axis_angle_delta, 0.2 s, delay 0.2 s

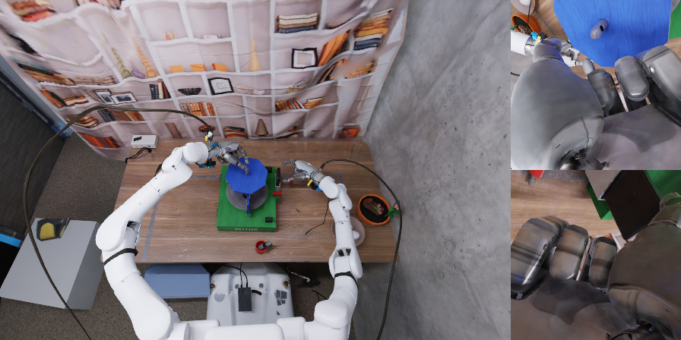R 694 -194 142, 0 65 -76, -100 6 4, 86, tips -63 -115 232, -59 -216 232, -19 -137 132, 1 -142 128, 18 -151 119. L 606 8 377, -41 -48 -78, 89 -1 -46, 38, tips -81 141 222, -81 188 222, -42 139 132, -21 145 131, -2 149 119. Camera 58 -13 1304, 49 -2 -87, -1 -100 1

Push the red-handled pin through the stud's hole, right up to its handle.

right position: 2.0 -4.3 -3.9; rotation: -0.11 0.17 -0.98 22.2; gripper: 6.0; thumb: 0.5 -1.3 0.1; index: 0.5 1.4 0.2; middle: 0.0 0.0 0.0
left gripper: 4.0; thumb: 0.0 0.1 0.0; index: 0.0 0.0 0.0
